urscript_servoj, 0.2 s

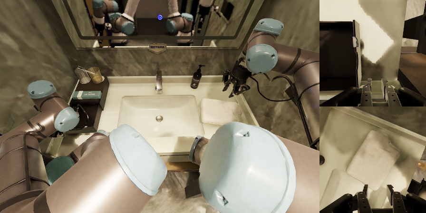R joints 62 -114 120 -96 -90 -140, 340 -372 252, 0 1 -100, -93 -37 0, 42. L joints -42 -54 -152 -56 102 -42, 221 463 102, -5 25 -97, -100 -1 5, 24. Camera -113 4 751, 60 -5 -80, -5 -100 2
servoj([1.0793, -1.9980, 2.1011, -1.6698, -1.5696, -2.4472]) # right
rq_move(133) # right
servoj([-0.7401, -0.9374, -2.6515, -0.9726, 1.7786, -0.7290]) # left
rq_move(185) # left

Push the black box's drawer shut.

rq_move(134) # right
servoj([-0.7384, -0.9422, -2.6601, -0.9591, 1.7781, -0.7274]) # left
